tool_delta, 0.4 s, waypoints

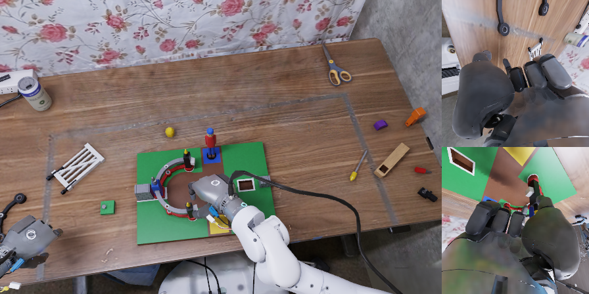R -70 917 289, -22 98 -3, 13 0 -99, 29, tips -67 -145 225, -64 -184 227, -24 -140 128, -9 -151 127, 10 -155 115. L -461 956 187, -32 94 10, 27 -2 96, 32, tips -68 152 208, -67 193 209, -31 151 116, -11 156 108, 6 158 101. Camera 1037, 0 89 45, 100 0 0

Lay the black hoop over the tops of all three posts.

R500500500500500500503t500499500i500500500 L575481556509521484501t500500500i500500500r500500500l500500500
